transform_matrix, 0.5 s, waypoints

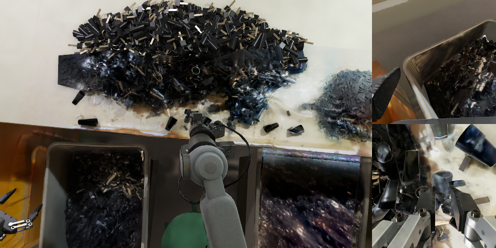R 844 -51 43, 51 16 -84, -85 -7 -53, 20. L 538 454 4, 72 -32 -62, -40 -92 0, 96. Camera 684 -36 947, 14 0 -99, 9 -100 1
right matrix: 0.148 -0.846 0.513 0.844 -0.984 -0.074 0.161 -0.051 -0.099 -0.529 -0.843 0.043; gripper: 0.020
left matrix: 0.563 -0.402 0.722 0.538 -0.248 -0.916 -0.316 0.454 0.788 -0.001 -0.615 0.004; gripper: 0.096

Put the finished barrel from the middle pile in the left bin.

right matrix: 0.150 -0.841 0.519 0.836 -0.984 -0.074 0.164 -0.054 -0.099 -0.536 -0.839 0.073; gripper: 0.000
left matrix: 0.563 -0.402 0.722 0.538 -0.248 -0.916 -0.316 0.454 0.788 -0.001 -0.616 0.004; gripper: 0.097
